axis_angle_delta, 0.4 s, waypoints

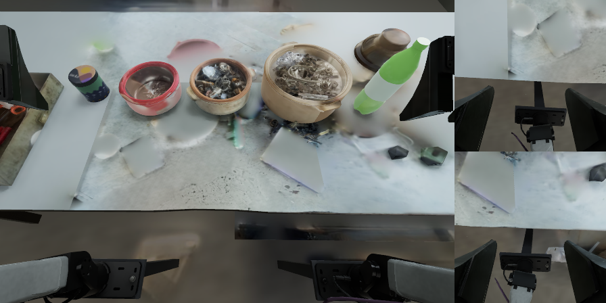R 270 -345 291, 43 5 -90, 0 -100 -6, 82. L 278 361 305, 47 2 -88, 3 -100 -1, 85. Camera 55 0 564, 45 1 -89, 1 -100 0

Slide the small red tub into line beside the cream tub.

right position: 0.2 -0.3 0.4; rotation: -0.55 -0.81 -0.22 1.9; gripper: 8.3
left gripper: 8.6
